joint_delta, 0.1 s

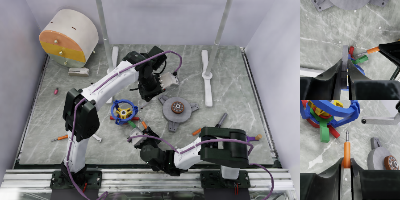R joints 82 106 33 48 58 -16, 197 22 68, 91 36 -22, 42 -69 58, 11. L joints -42 115 111 -70 12 36, 303 14 161, 6 -34 -94, -98 -18 1, 9. Camera -175 42 954, 51 -4 -86, -1 -100 4

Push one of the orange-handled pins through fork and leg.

R500500500500500500489 L514504533461513485491
